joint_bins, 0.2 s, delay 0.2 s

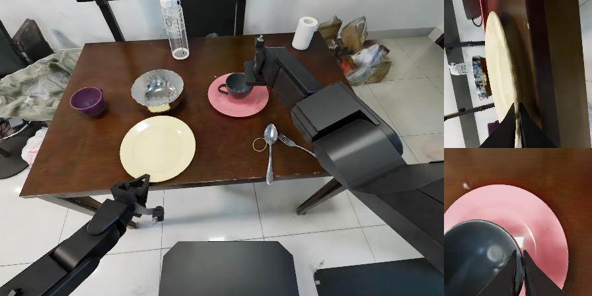R joints -48 1 31 -42 -31 -10 56, 764 -80 63, 47 18 -87, 15 -98 -12, 8. L joints -18 -41 -29 99 -59 7 -12, 425 244 16, 89 -28 -35, -33 11 -94, 4. Torso joints 60. Base. Camera 218 26 548, 50 0 -87, 0 -100 0

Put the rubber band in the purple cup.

128 128 128 128 128 128 128 82 128 128 128 128 128 128 128 48 128 128 128 128
